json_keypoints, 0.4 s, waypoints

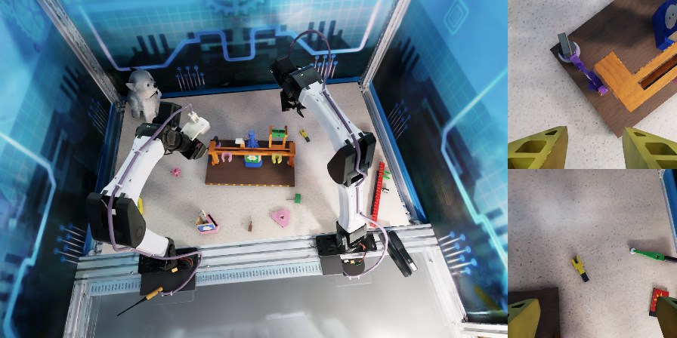R 444 -201 246, 47 -35 -81, -16 -94 31, 75. L 341 175 182, 35 -34 -87, -71 -71 -1, 34. Camera -185 9 982, 46 -2 -89, -9 -100 -2
{"right": {"points": [387.0, -159.9, 343.5, 451.6, -156.7, 231.7, 436.2, -246.2, 261.0]}, "left": {"points": [298.5, 216.1, 286.1, 321.5, 155.6, 181.5, 359.7, 193.8, 181.7]}}

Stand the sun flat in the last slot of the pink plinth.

{"right": {"points": [424.2, -312.7, 269.6, 454.7, -294.4, 145.5, 434.3, -385.7, 163.5]}, "left": {"points": [298.5, 216.0, 286.1, 321.2, 155.3, 181.5, 360.0, 193.9, 181.8]}}
